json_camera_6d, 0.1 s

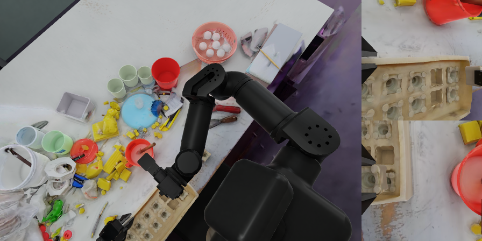R -38 249 889, 0 29 96, 68 -70 21, 38. L -206 393 911, 43 -23 87, 74 64 -20, 10. Camera 1071, 0 -29 -96
{"right": {"position": [-0.038, 0.249, 0.889], "rotation": [-0.735, -0.649, 0.197, 0.678, -0.703, 0.214], "gripper": 0.038}, "left": {"position": [-0.206, 0.393, 0.911], "rotation": [0.518, -0.729, -0.447, 0.738, 0.645, -0.197], "gripper": 0.010}}

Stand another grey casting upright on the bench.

{"right": {"position": [-0.008, 0.199, 0.902], "rotation": [-0.735, -0.650, 0.193, 0.678, -0.702, 0.218], "gripper": 0.026}, "left": {"position": [-0.206, 0.393, 0.911], "rotation": [0.517, -0.729, -0.448, 0.739, 0.645, -0.197], "gripper": 0.000}}
